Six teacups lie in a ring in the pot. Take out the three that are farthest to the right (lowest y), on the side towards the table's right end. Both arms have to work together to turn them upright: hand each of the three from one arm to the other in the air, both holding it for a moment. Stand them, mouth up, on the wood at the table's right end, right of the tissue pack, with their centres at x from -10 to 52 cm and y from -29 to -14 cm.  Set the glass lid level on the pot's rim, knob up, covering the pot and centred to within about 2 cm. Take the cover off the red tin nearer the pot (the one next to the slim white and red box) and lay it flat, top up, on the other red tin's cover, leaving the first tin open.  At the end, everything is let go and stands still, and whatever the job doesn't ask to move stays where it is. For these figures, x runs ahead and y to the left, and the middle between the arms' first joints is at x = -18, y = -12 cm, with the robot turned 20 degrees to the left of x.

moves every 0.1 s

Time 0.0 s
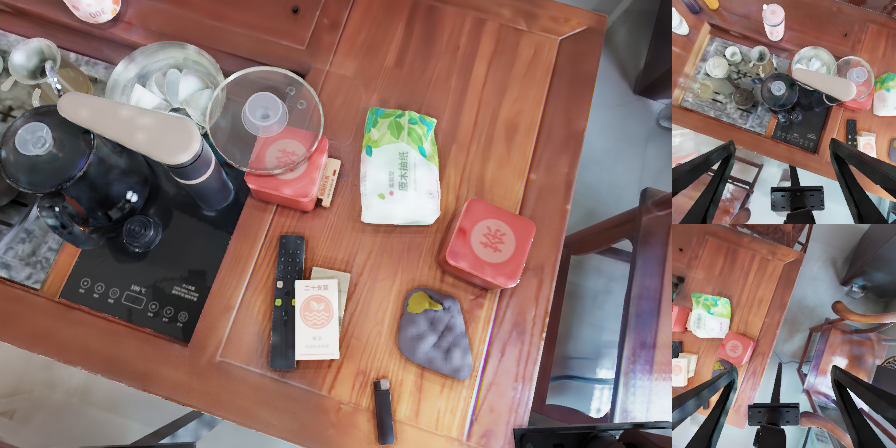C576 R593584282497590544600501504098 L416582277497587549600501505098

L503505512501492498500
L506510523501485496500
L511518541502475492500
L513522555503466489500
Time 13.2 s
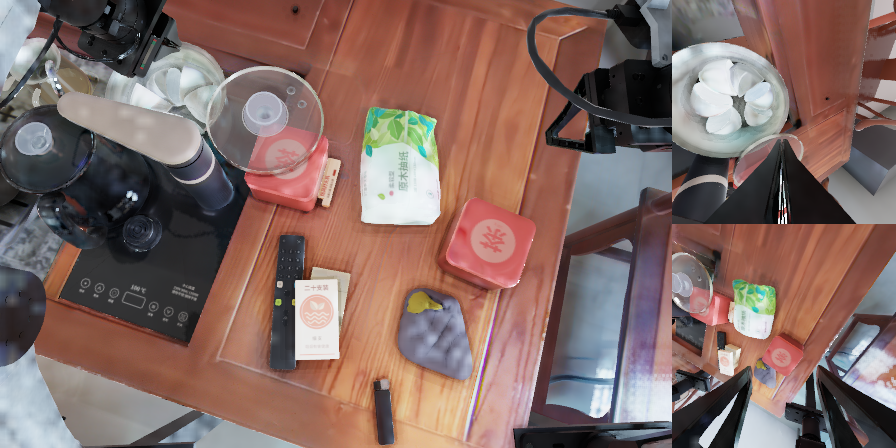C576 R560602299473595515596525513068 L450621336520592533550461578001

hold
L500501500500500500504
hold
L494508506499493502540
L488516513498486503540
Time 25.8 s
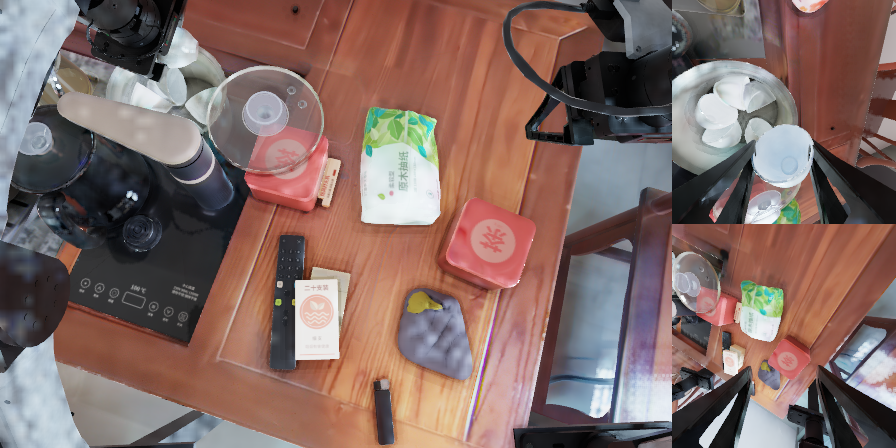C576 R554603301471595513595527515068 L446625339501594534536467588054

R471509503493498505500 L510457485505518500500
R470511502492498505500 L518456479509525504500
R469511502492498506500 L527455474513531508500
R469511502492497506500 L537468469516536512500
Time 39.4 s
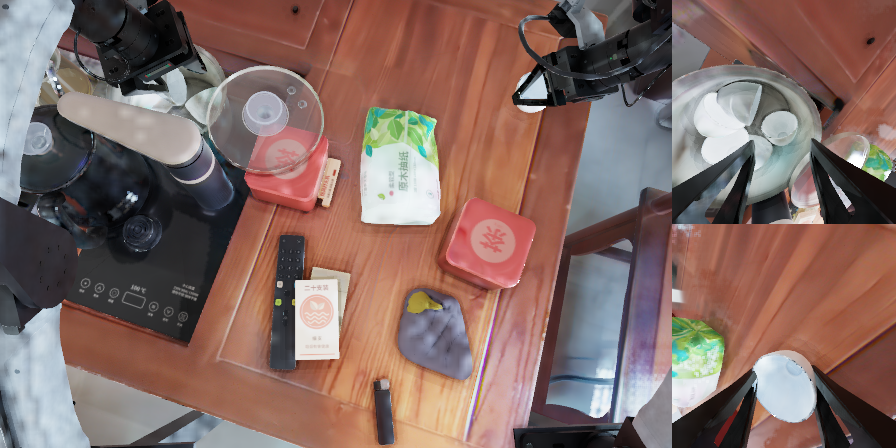C576 R570648336452587510584543534055 L449637335523596515590473534057

R500503499 L500511501494488503500
R500503499 L501511498493489503500
R500503500 L502510497493489503500
R500503500 L503511494493489503500
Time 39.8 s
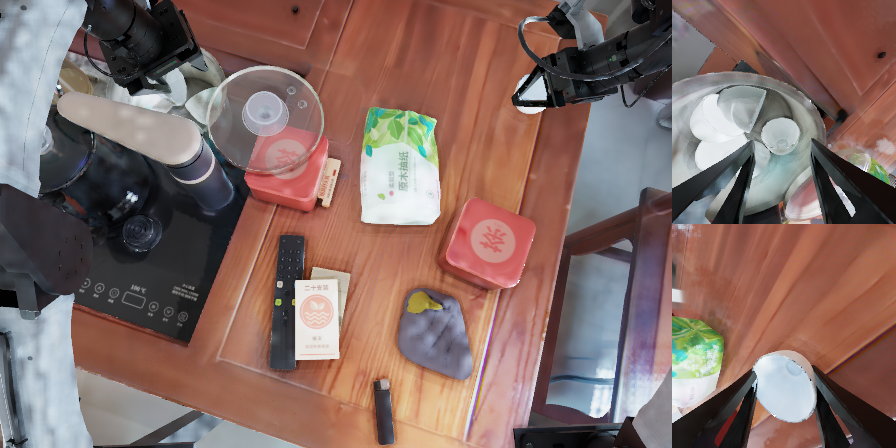C576 R570649336452587509584543534055 L448640337520597514587476543057

R500504500499500500500 L502510494493490503500
R500504500 L502510495495492503500
R500504500 L502512496496494502500
R500505500 L502512495496496502500
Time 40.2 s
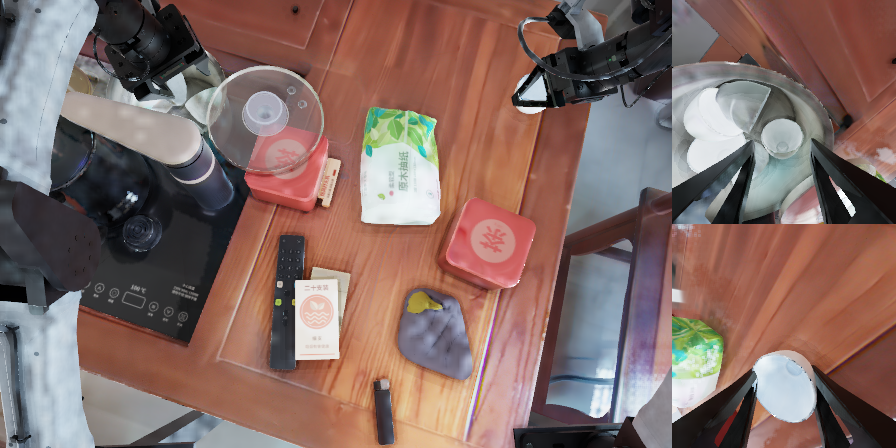C576 R570649336452587509584543534055 L449643336518598511585479549057

R500505500 L503511497497497501500
R500506499 L504509499
R500507499 L504510499
R500507499 L504510498
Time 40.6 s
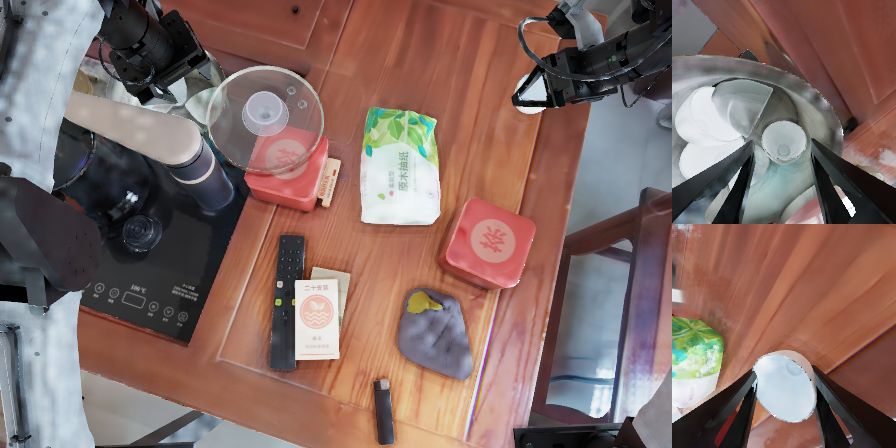C576 R570649336452587509584543534055 L449645336517598510584480550057

R500507499 L504506498
R500507499 L503505498
R500507499 L503504497
R500507499 L503502497
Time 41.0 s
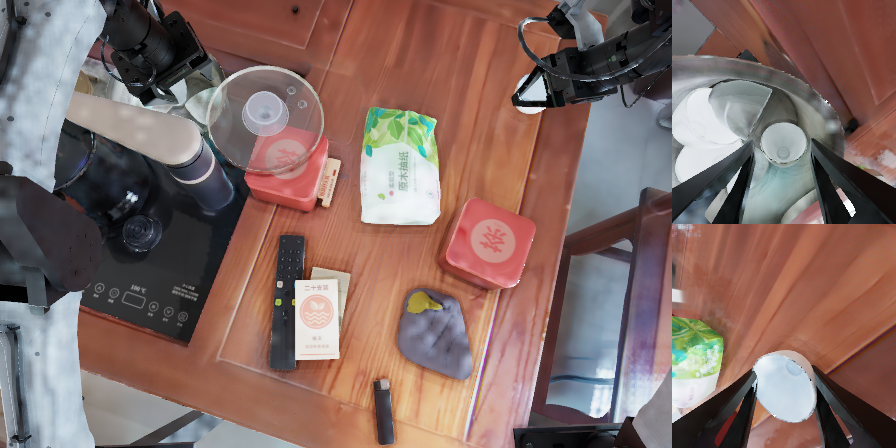C576 R570649336452587509584543534055 L449645336517598510584480550057

R500506499 L503502497
R500505500 L502502497
R500505500 L501502498
R500505500
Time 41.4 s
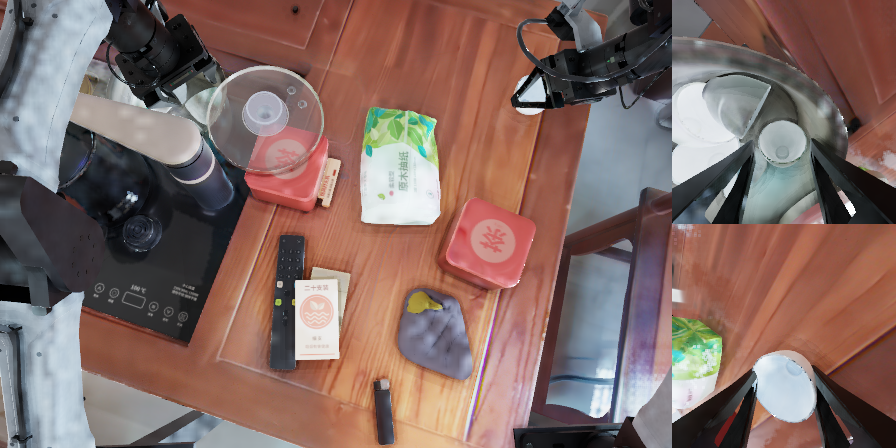C576 R570650336452587509584543533055 L450646335517598509584481551057

R500503500
hold
hold
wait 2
R500500500 L501502499
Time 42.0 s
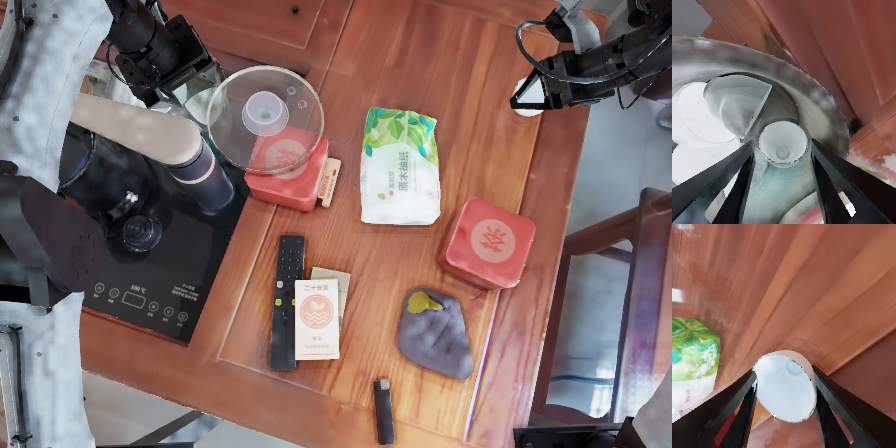C576 R570650335452587509584543533055 L450647335516598509584481552057

R500501500 L502504498
L502503498
L503497501503500500500
R500502500 L504493503504500500500
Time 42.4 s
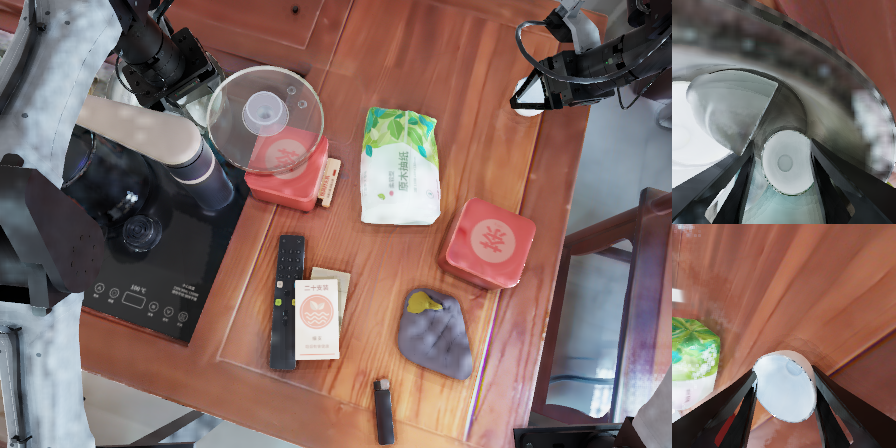C576 R570650335452587509584543533055 L450652334516598507584483552057

R500502500 L504491501503501500500
R500503500 L504494501
R500503499 L504496501
R500503499 L504497501
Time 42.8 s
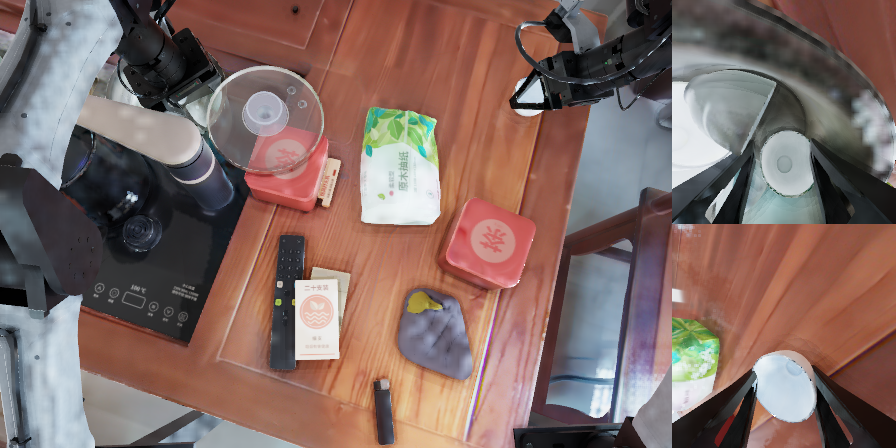C576 R570651336452587509584543533055 L450652334516598508584482552057

R500504499 L504497501
R500505500 L504497501
R500507500 L504497501
R500508500 L504497501
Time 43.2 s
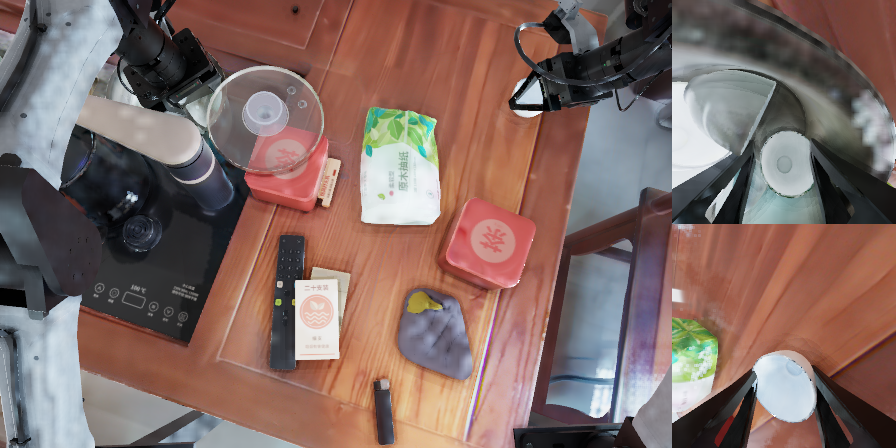C576 R570651336452587509584543533055 L450652335516598508584482552057

R500510500 L504497501
R501511499 L504497501
R500500500500500500500 L500500500500500500500
R500500500
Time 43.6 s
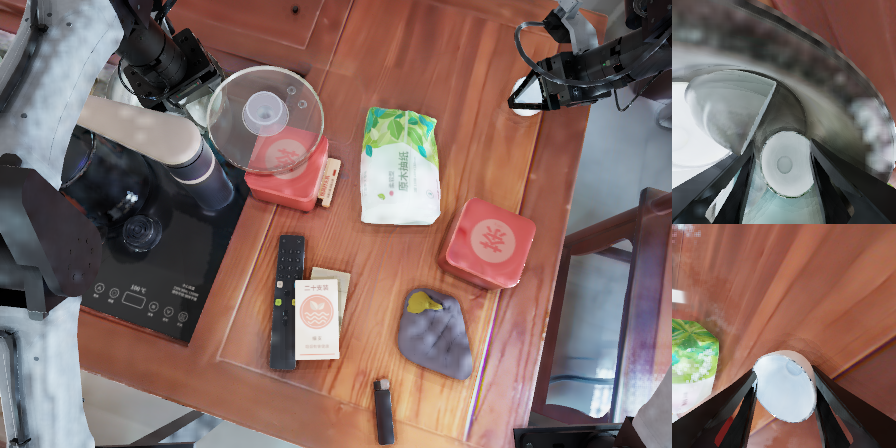C576 R570651336450586510583544534055 L450652335515599508584483552057

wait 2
L500495500
L498491499500500499500
L497485500499500495500
L496481500497500491500
L496483500498500492500
L495496497496500494500
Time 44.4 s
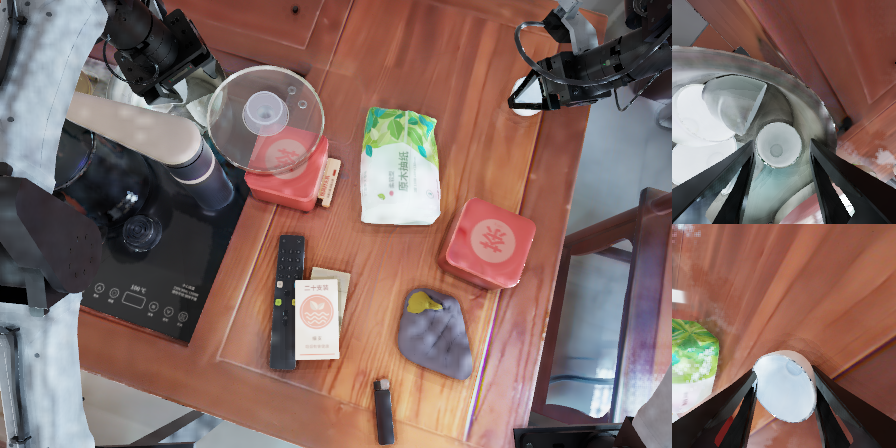C576 R570651336450586510583544534055 L450645336520597511583477551057

L496508493494501496500
L497509494495501498500
L496508496496501499500
L495507497497500499500
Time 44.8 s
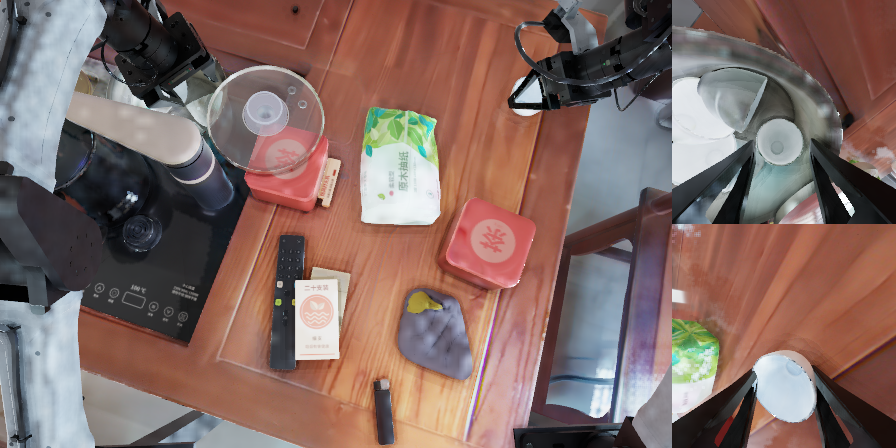C576 R570651336450586509583544534055 L451645335522597508583477551057

L495506498
L495504499
L496502499
hold
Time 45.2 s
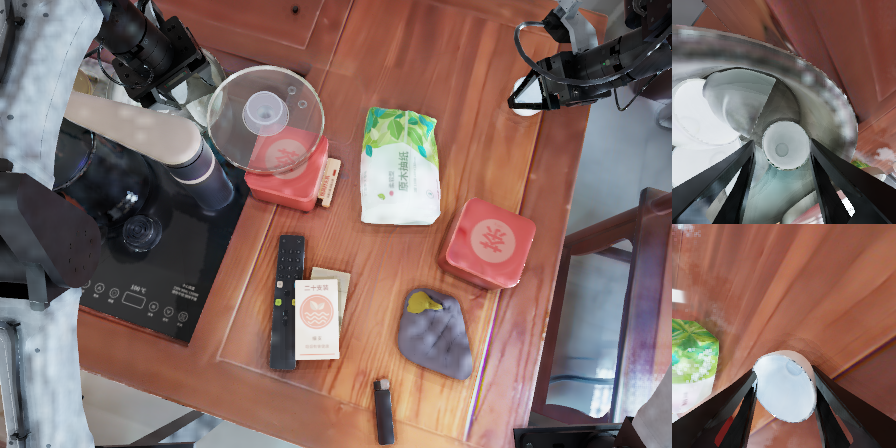C576 R570651336451586509583544534055 L449647335523597506582477552057

hold
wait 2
L500499499502506497500
L500497498504512494500
L499493499506516491500
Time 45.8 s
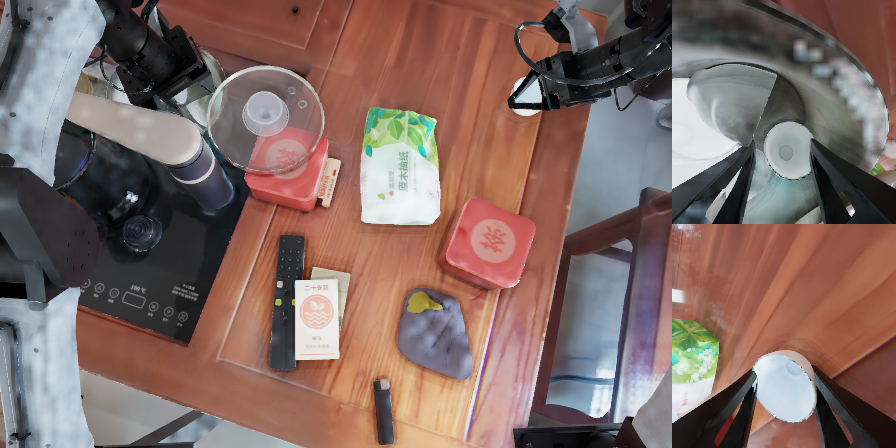C576 R570651336451587509583544534055 L450650333525597503584477549057

L498483502510518489500
L498479499510519488500
L496478499511519489500
L496479500511519489500
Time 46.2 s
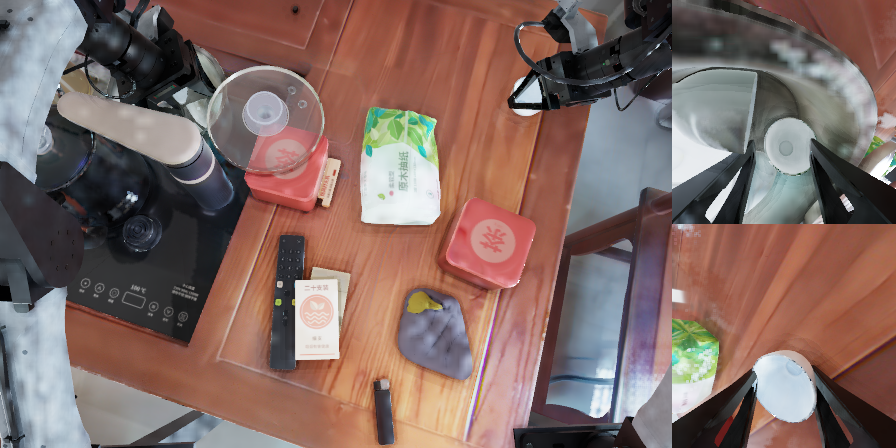C576 R570651336451587509583544534055 L450649332539592503587462530057

L495480500512519490500
L498484500510515492500
L500489499507511495500
L499491499505506498500
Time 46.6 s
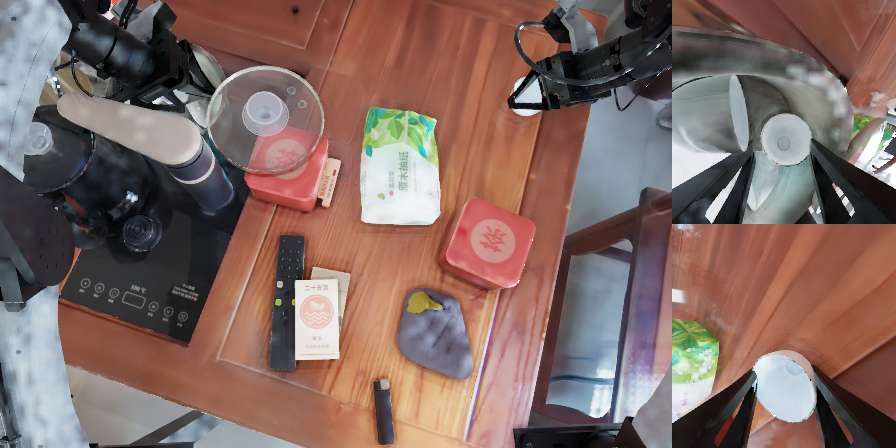C576 R570651336451587509583544534055 L451648332548588503587452516057

L500494500504504500500
L501496500504502500500
L500500500500500500500
L500500500
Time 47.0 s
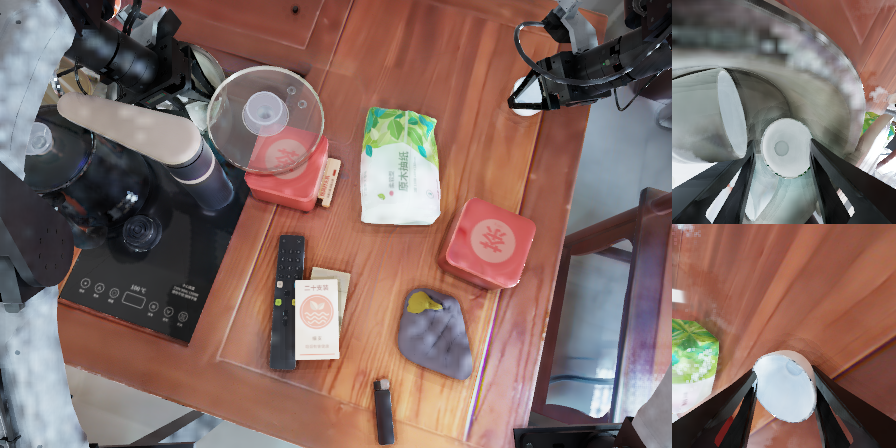C576 R570651336451587509583544534055 L451649331550587502586451514057

L498497502
L499498501
L499497501
L496493502
L493488502
L491483502
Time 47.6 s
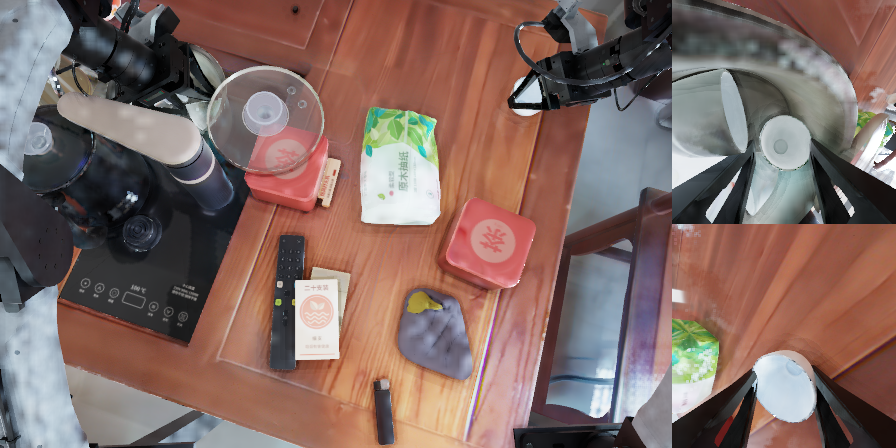C576 R570651336451587509583544534055 L451647332549587502586451514057

L489482502
L488485500500500500500
L489488498500501500500
L492493497499501500494
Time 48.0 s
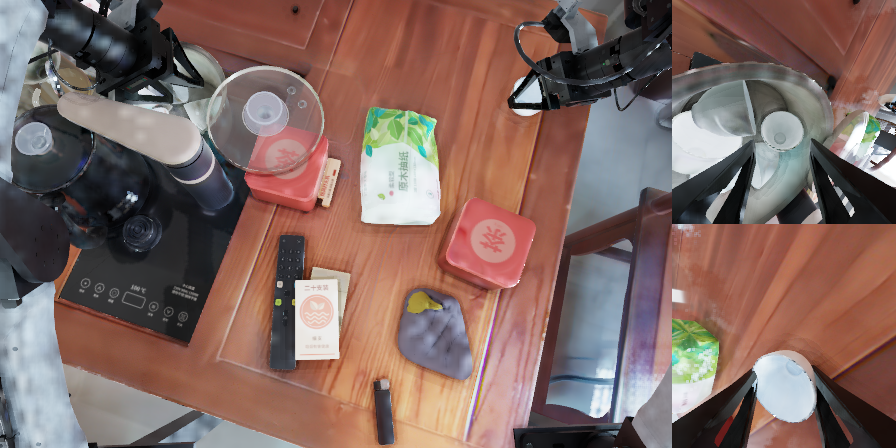C576 R570651336451587509583544534055 L447642333549587505586451513056

L496496497499501500494
L499498498499501500489
L500500498499500500489
L500500499500500500489
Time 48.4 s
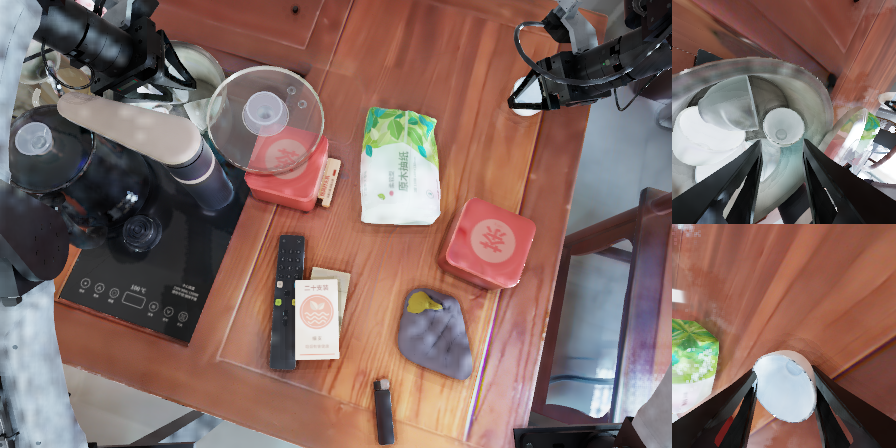C576 R570651336451587509583544534055 L447641332549587504586451513041

L500500500500500500489
L500499500500500500489
L500498501501500500489
L500498501501500500489
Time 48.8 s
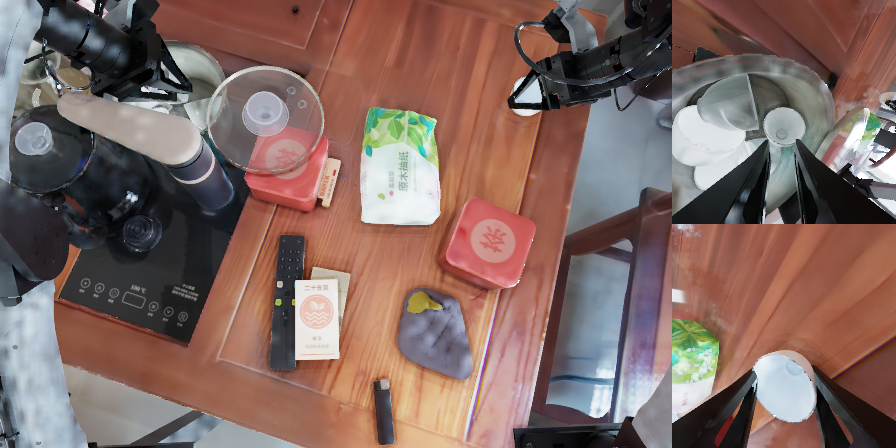C576 R570651336451587509583544534055 L447642332549587503586451514025

L500498501501500500489
L500498501501500500489
L500498501501500500490
L500498501501500500492
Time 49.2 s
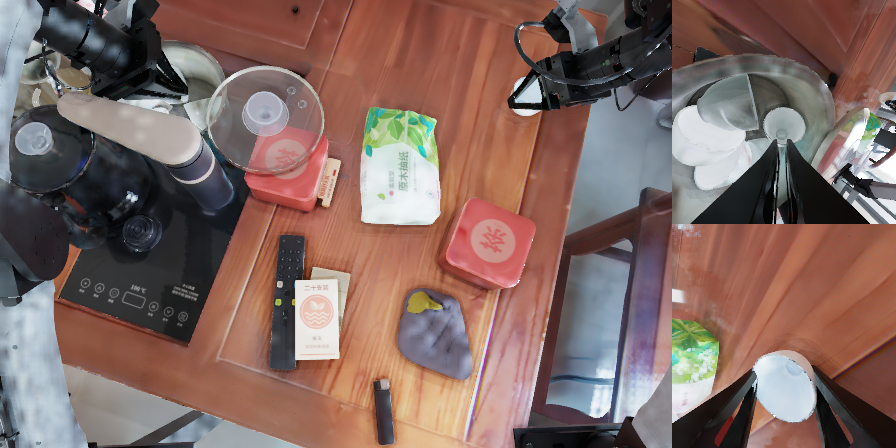C576 R570651336451587509583544534055 L447642332549587503586451514008

L500498501501500500494
L500499501501500500495
hold
hold
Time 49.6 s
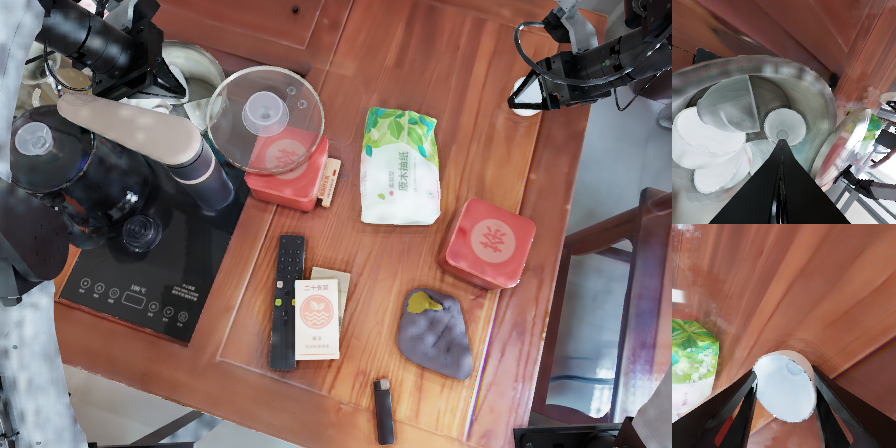C576 R570651336451587509583544534055 L447642332549587503586451514000

L500496500
L500496500
L503495498501503501500
L505494497501507503500
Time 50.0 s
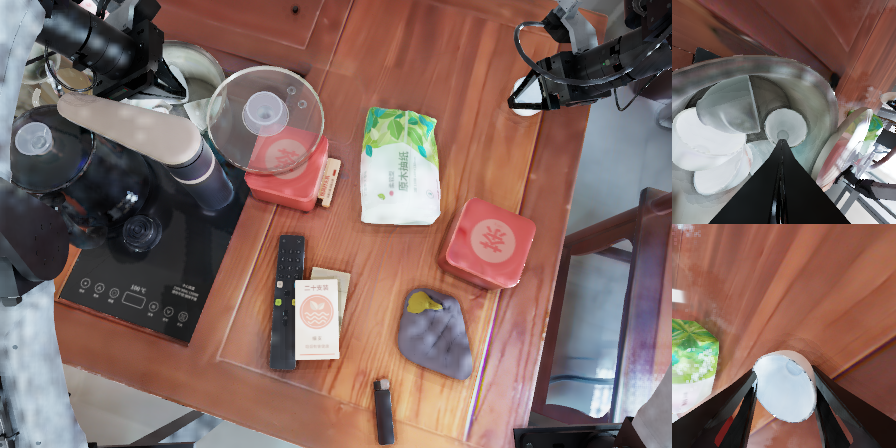C576 R570651336451587509583544534055 L447642332549587503586451512000

L507494496503510504500
L508497495503511504500
L510509489499512505500
L511508489500512505500
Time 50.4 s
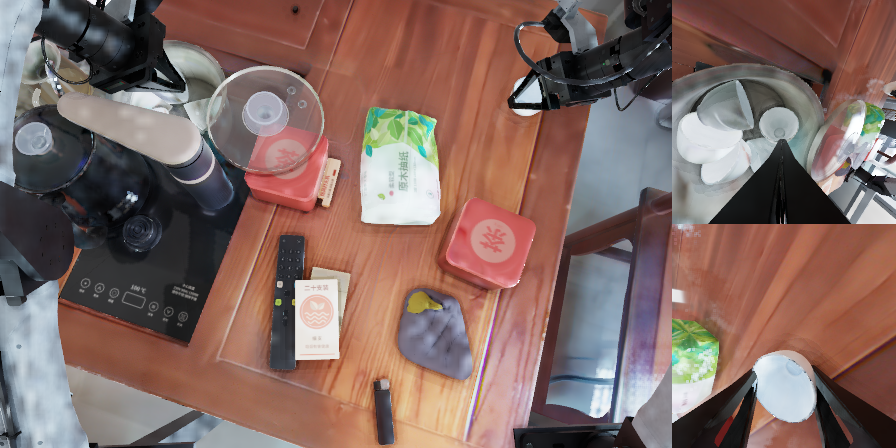C576 R570651336451587509583544534055 L448639332547588504588453502000

L510506491501512505500
L509504492503512505500
L508498494505513505500
L509496495506513505500
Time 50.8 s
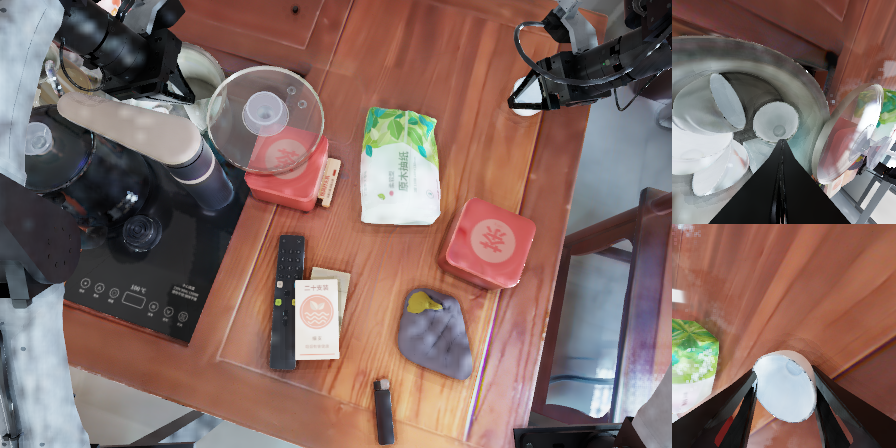C576 R570651336451587509583544534055 L450642329544590499590456491000

L507493499506510504500
L505492499504506503500
L503493500503503502500
L501493500502502501500
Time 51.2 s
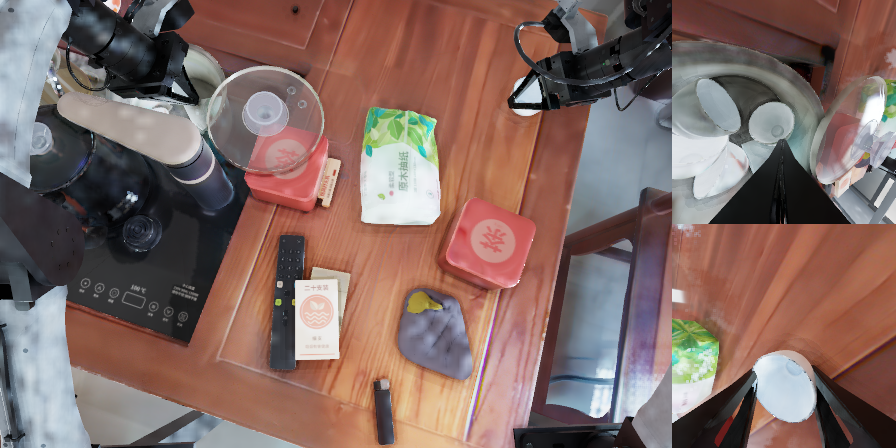C576 R570651336451587509583544534055 L452642329542591499590458485000

L502493500
L502493500
L502493500
L502493500
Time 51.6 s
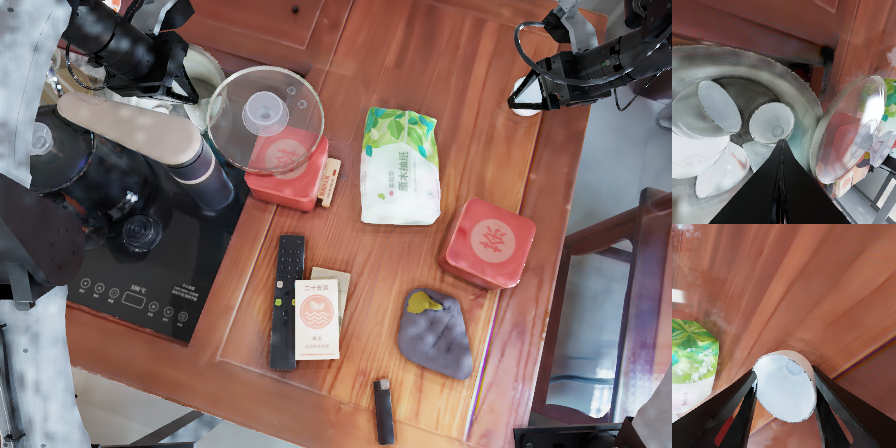C576 R570651336451587509583544534055 L452641329542591499590459484000

L502494500
L501496499
hold
hold
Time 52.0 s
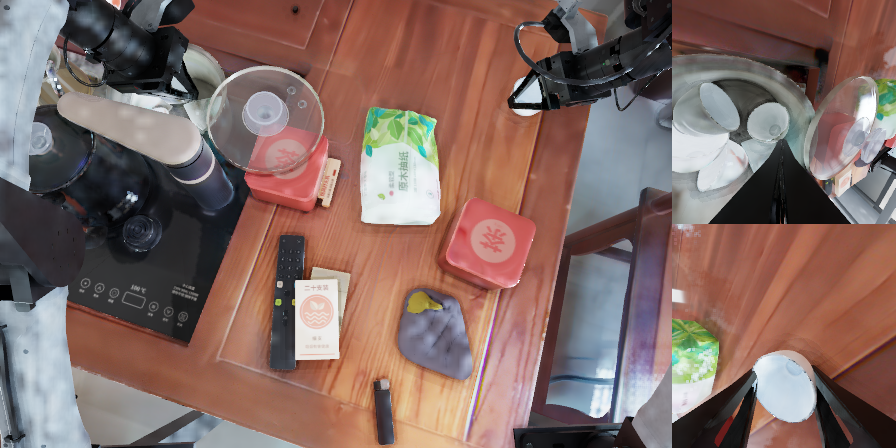C576 R570651336451587509583544534055 L452639330541591501590459483000

L500503499
L500503499
L500503499
L500503499
L500503499
L500503499
L500502500
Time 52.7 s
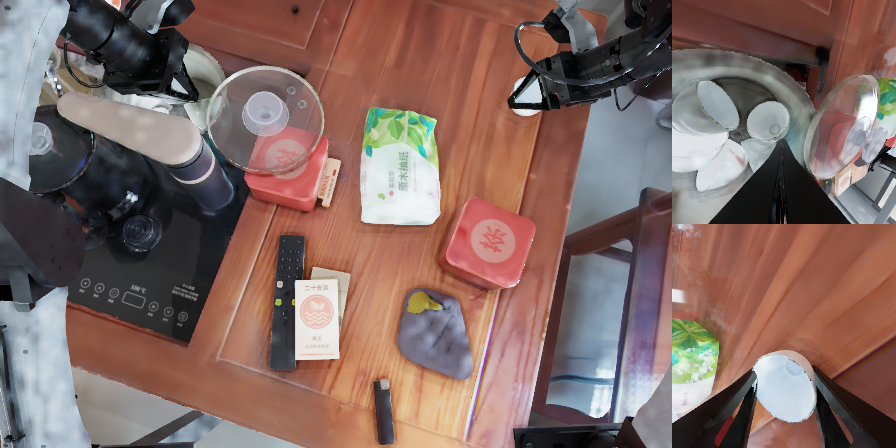C576 R570651336451587509583544534055 L452640329541591500590459483000

hold
hold
L502503500
L504504499
L506505498
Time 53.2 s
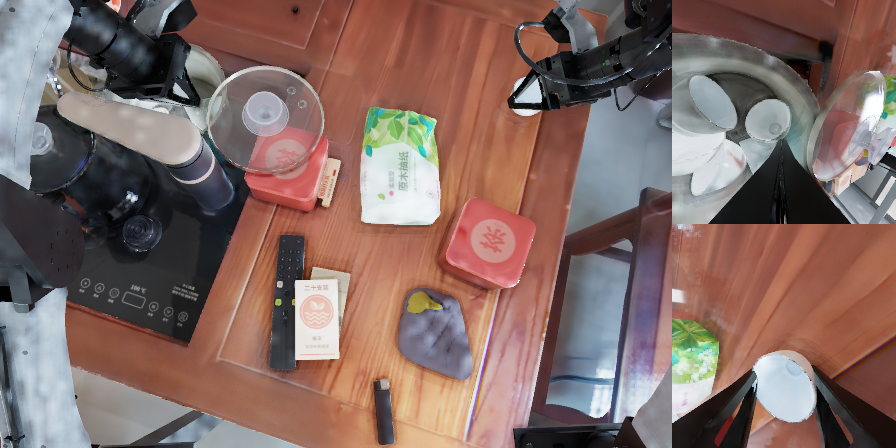C576 R570651336451587509583544534055 L452642328541591497590459484000

L506500501
L507497503504499500500
L507497504504499500500
L507499503503498500500
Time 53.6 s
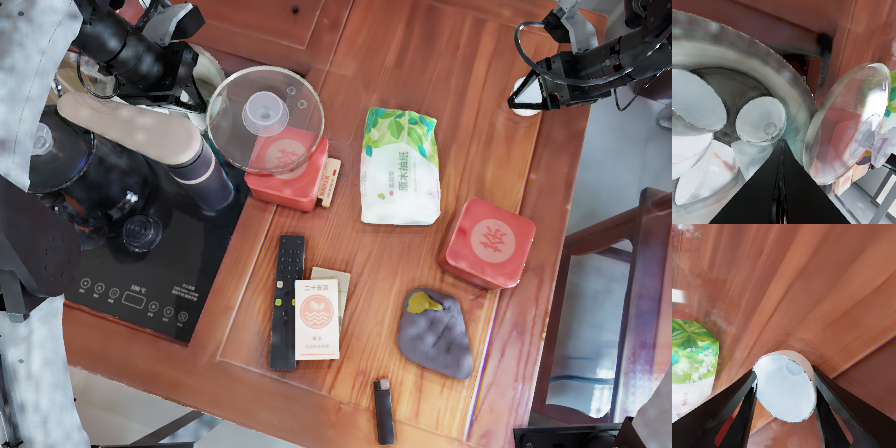C576 R570651336451587509583544534055 L455643326541591497589459483000

L505499505503498500500
L504502504503498500500
L503503504503498500500
L502502504502498500500
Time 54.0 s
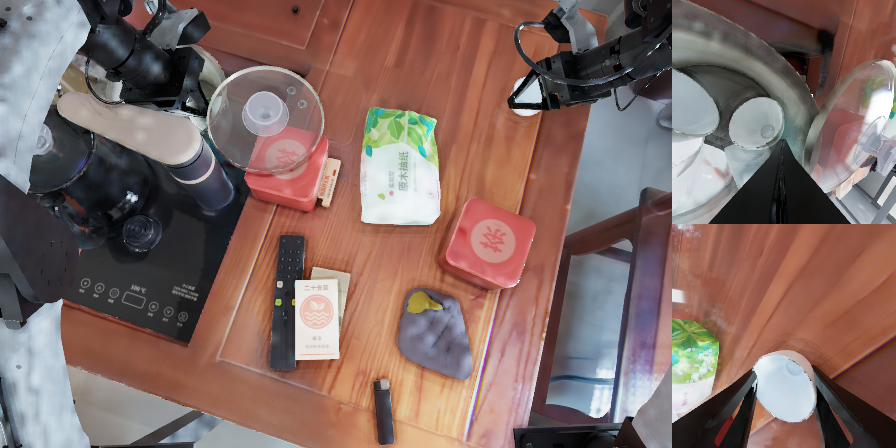C576 R570651336451587509583544534055 L456645326541591497590459483000

L502501506503498500500
L501502506503499500500
L499502506
L497500507
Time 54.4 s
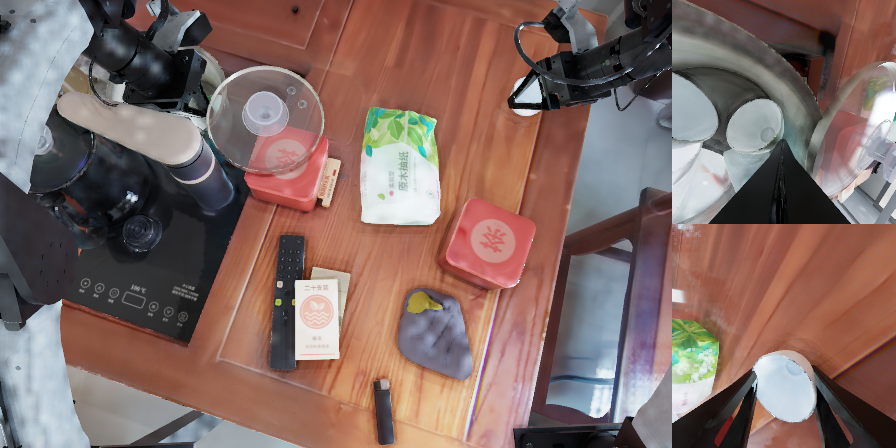C576 R570651336451587509583544534055 L456646326541591498590459483000

L496499508
L495499510
L494499510
L493504508
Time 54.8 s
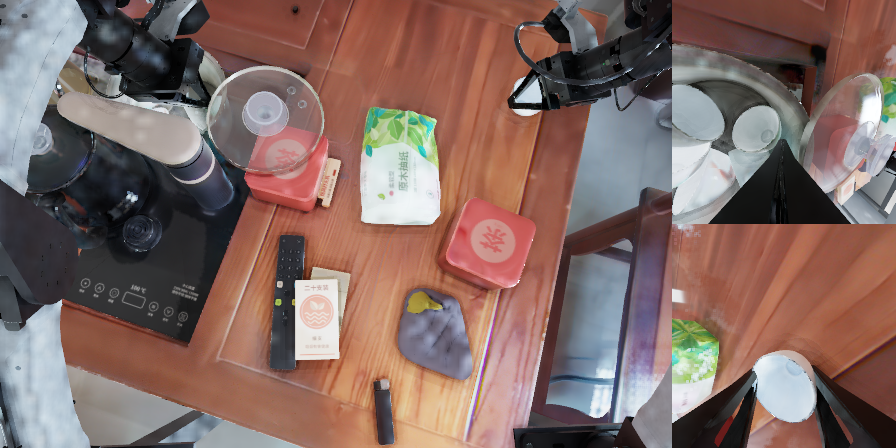C576 R570651336451587509583544534055 L456642329541591503589460480000

L492511505
L490516504496499500500
L489518503495499500500
L489517503496499500500
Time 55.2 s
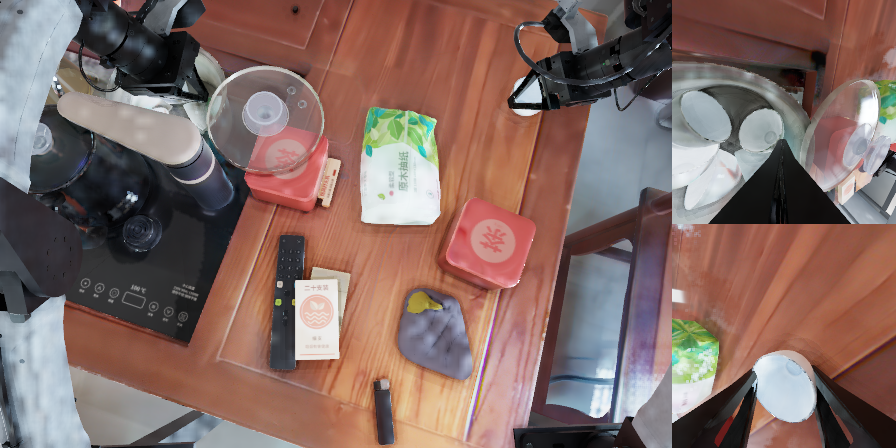C576 R570651336451587509583544534055 L455641330541591503589460480000

L491515502496499500500
L493515501496499500500
L495512501497499500500
L495510500496499500500
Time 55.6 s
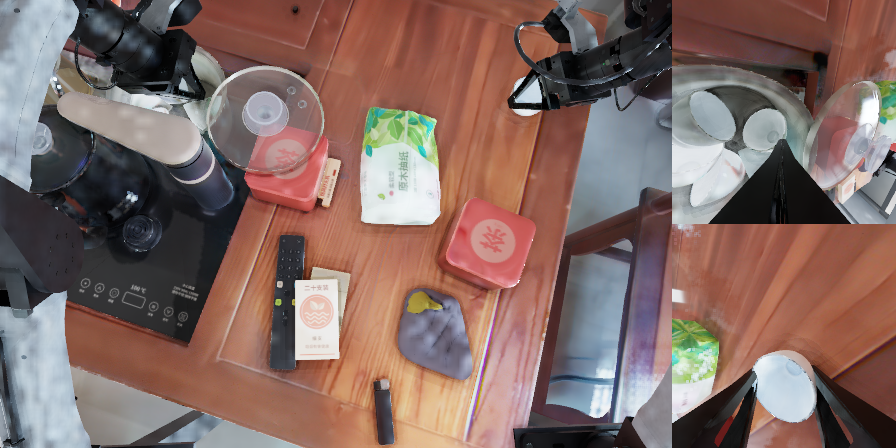C576 R570651336451587509583544534055 L454641331541591503590460481000

L495507500497499500500
L495507501497499500500
L495511500496499500500
L495512500496499500500
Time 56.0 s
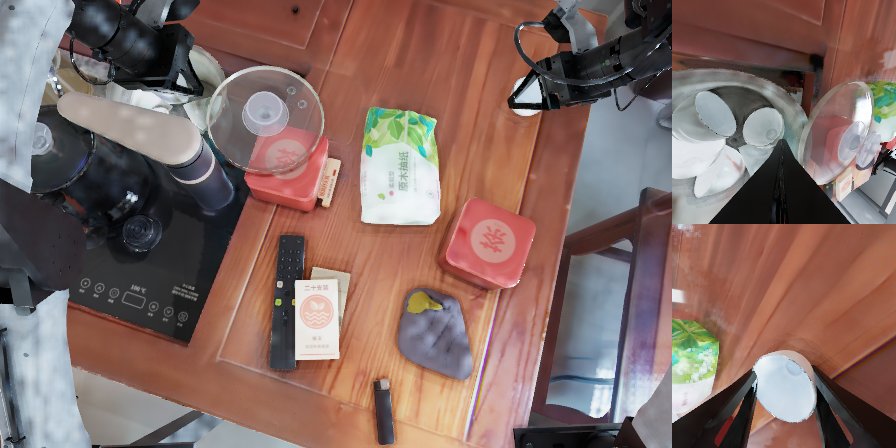C576 R570651336451587509583544534055 L454639331541591503590460481000

L495515500496499500500
L495517499496499500500
L495517500496499500500
L496515500497499500500
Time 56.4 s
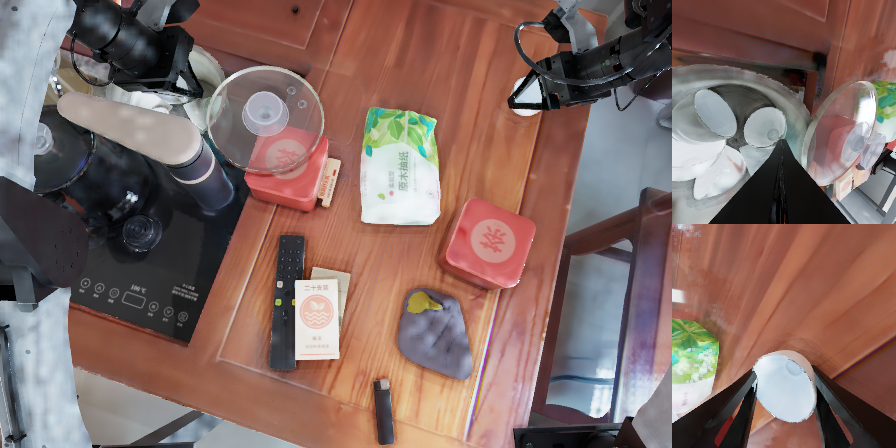C576 R570651336451587509583544534055 L453641331541591501590460482000

L497510500
L499502501
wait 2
L498496501501499500500
L496494502501497499500
L493494502501494497500
